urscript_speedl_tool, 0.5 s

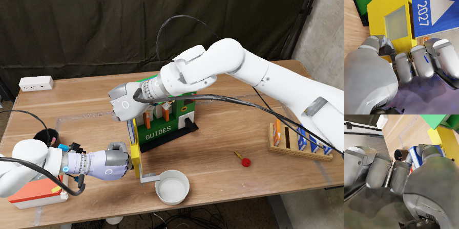R -127 574 487, -19 70 69, 98 7 19, 9, tips -57 -152 226, -55 -169 227, -30 -142 132, -9 -145 129, 10 -152 121. L -158 712 422, 13 48 87, 99 -1 -14, 0, tips -47 169 208, -49 176 211, -24 157 120, -4 160 116, 15 165 107. Camera 876, 0 77 64, 100 0 0

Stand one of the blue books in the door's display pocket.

speedl(in_tool([-0.015, 0.002, 0.017, 0.00, 0.00, 0.00]), a=5) # right
rq_move(255) # right
set_thumb([0.000, 0.000, 0.000]) # right
set_index([0.000, 0.000, 0.000]) # right
set_middle([0.000, 0.000, 0.000]) # right
set_ring([0.000, 0.000, 0.000]) # right
set_little([0.000, 0.000, 0.000]) # right
speedl(in_tool([0.000, 0.000, 0.000, 0.00, 0.00, 0.00]), a=5) # left
rq_move(255) # left
set_thumb([0.000, 0.000, 0.000]) # left
set_index([0.000, 0.000, 0.000]) # left
set_middle([0.000, 0.000, 0.000]) # left
set_ring([0.000, 0.000, 0.000]) # left
set_little([0.000, 0.000, 0.000]) # left
